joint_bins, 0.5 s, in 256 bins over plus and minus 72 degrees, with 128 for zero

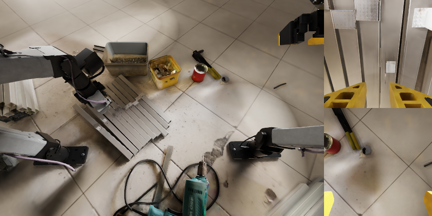R joints -12 76 99 -84 -6 -11, 272 -438 311, 49 1 -87, 2 -100 -1, 94. L joints -33 86 56 -58 0 100, 215 260 70, 5 -3 -100, -72 69 -6, 22. Camera -82 -4 559, 47 -2 -88, -3 -100 1

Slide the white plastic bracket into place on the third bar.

128 128 128 128 128 128 255 128 134 128 128 128 128 62
